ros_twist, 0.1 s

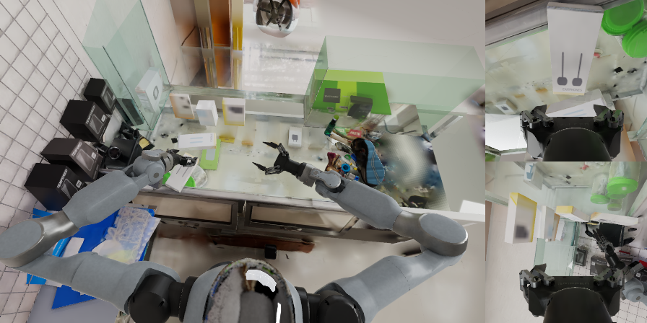R 520 -12 165, 38 92 -6, -92 37 -15, 93. L 530 290 68, 60 -19 -78, 30 95 0, 89. Camera 43 18 1038, 44 3 -90, 9 -100 1

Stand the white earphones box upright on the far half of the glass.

right_twist: {linear: {x: 0.000, y: 0.000, z: 0.000}, angular: {x: 0.00, y: 0.00, z: 0.00}}
right_gripper: {position: 0.093}
left_twist: {linear: {x: -0.061, y: 0.014, z: -0.010}, angular: {x: 0.01, y: 0.18, z: -0.07}}
left_gripper: {position: 0.090}
